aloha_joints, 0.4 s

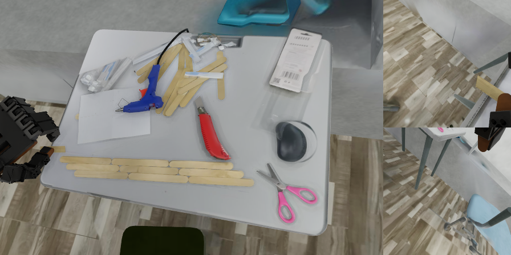R joints 85 -98 57 70 -104 -126 -42, 335 -560 118, 79 -1 -61, 3 100 1, 150, tips -94 -46 167, -184 -207 116, -161 -231 111, -38 -91 42, -19 -109 35. L joints -146 -46 22 55 -95 56 -163, 618 351 21, 21 3 -98, 98 -7 20, 24, tips -97 81 142, -87 102 143, -63 119 142, -37 91 42, -18 109 35. Camera 435 -242 727, 34 28 -90, 21 -95 -22
[-2.555, -0.809, 0.385, 0.959, -1.665, 0.975, -2.842, 0.16, -0.097, 0.081, 0.142, -0.087, 0.102, 0.143, -0.063, 0.119, 0.142, -0.037, 0.091, 0.042, -0.018, 0.109, 0.035, 1.482, -1.713, 0.988, 1.222, -1.824, -2.205, -0.741, 1.00, -0.094, -0.046, 0.167, -0.184, -0.207, 0.116, -0.161, -0.231, 0.111, -0.038, -0.091, 0.042, -0.019, -0.109, 0.035]

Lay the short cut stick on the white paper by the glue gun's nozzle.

[-2.494, -0.758, 0.297, 1.017, -1.668, 0.979, -2.820, 0.23, -0.097, 0.079, 0.145, -0.094, 0.112, 0.148, -0.070, 0.130, 0.147, -0.037, 0.091, 0.042, -0.018, 0.109, 0.035, 1.482, -1.713, 0.988, 1.222, -1.824, -2.205, -0.741, 1.00, -0.094, -0.046, 0.167, -0.184, -0.206, 0.116, -0.160, -0.230, 0.112, -0.038, -0.091, 0.042, -0.019, -0.109, 0.034]
